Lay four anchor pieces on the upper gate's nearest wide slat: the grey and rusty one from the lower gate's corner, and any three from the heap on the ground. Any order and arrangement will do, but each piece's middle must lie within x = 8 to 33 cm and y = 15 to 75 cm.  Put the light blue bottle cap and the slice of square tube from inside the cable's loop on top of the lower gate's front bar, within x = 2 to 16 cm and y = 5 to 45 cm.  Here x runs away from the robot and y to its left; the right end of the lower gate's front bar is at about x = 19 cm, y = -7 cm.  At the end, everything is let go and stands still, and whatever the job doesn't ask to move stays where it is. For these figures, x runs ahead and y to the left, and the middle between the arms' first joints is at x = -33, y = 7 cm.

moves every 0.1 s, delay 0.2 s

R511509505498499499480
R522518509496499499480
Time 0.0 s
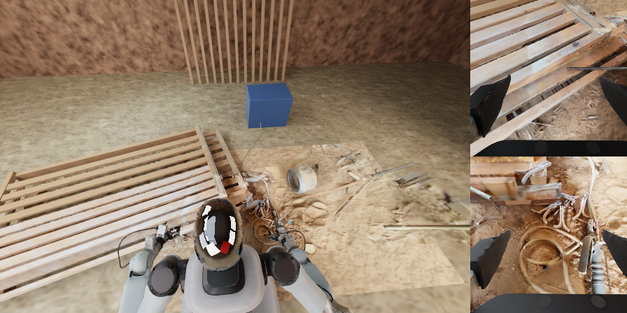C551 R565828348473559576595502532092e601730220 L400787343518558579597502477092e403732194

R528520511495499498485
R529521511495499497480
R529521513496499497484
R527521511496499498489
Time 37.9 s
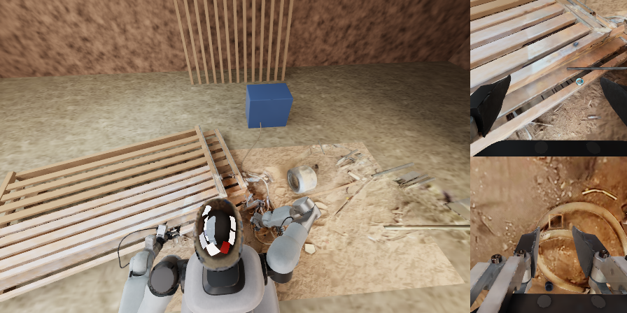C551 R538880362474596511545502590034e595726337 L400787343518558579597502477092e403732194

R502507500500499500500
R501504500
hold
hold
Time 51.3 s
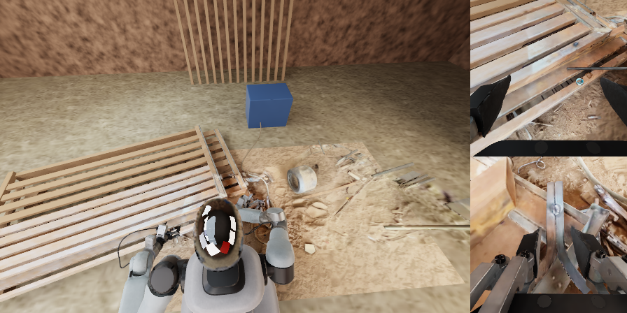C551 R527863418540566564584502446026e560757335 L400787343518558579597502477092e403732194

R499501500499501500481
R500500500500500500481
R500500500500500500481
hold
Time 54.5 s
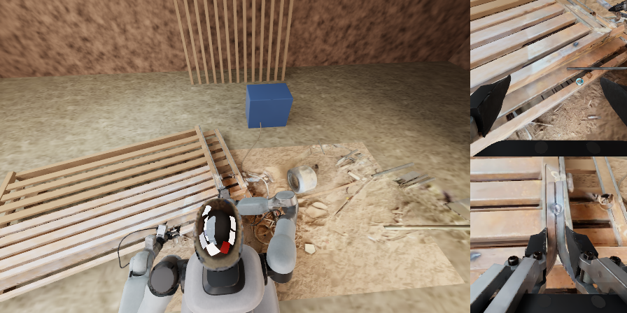C551 R469815414473564572594501534020e572730349 L400787343518558579597502477092e403732194

R461494497501488501490e483492510
R479495500501493500490e489492507
R478495501502494500490
R470498498501491500490
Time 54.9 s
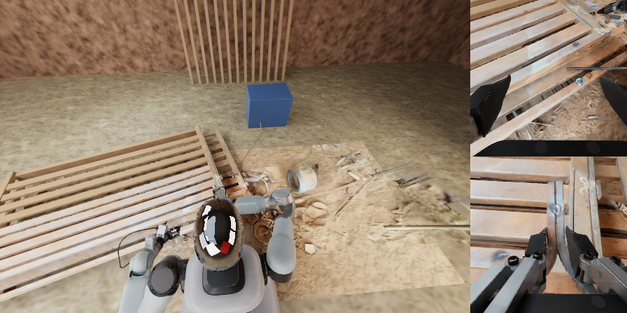C551 R458814412464563569589502545020e567729351 L400787343518558579597502477092e403732194

R461497496501489501490
R478497501501494500490
R479500501501493500490
R470502499501490500490
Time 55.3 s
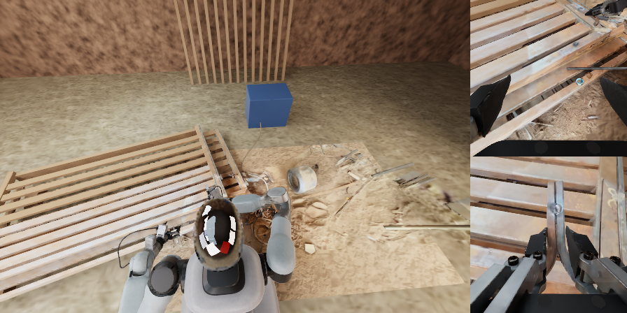C551 R446814411456563564583502555020e561728353 L400787343518558579597502477092e403732194

R464502497501489501490
R478500500501494501490
R481505501501494500490
R473510498501491500490
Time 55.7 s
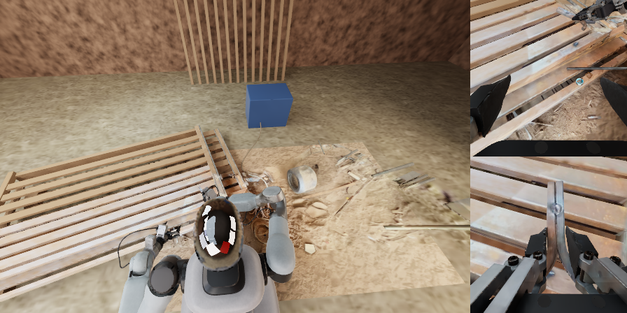C551 R435816409448562558576502565020e555729355 L400787343518558579597502477092e403732194

R466512496501489500490e479510499
R481508499501494500490e489511497
R483510501501495501490
R477513499501493501490
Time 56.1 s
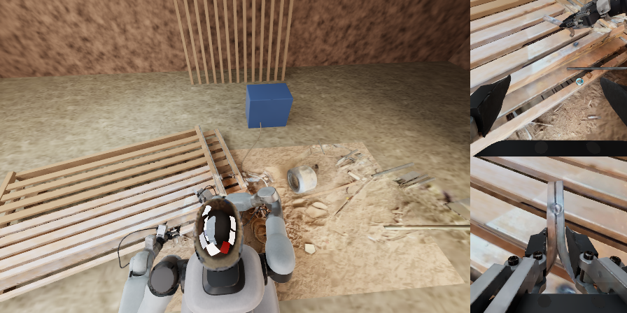C551 R425820407441562552567502574020e548731355 L400787343518558579597502477092e403732194

R476514498500493500490
R485509500500496500490
R492509503e493513494
R493511501e494516492
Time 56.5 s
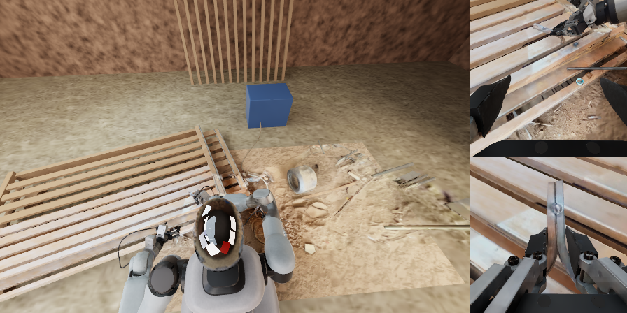C551 R417825406436562546560502580020e542734353 L400787343518558579597502477092e403732194

R493511499500499501490
R493507500
R495505502
R496503500
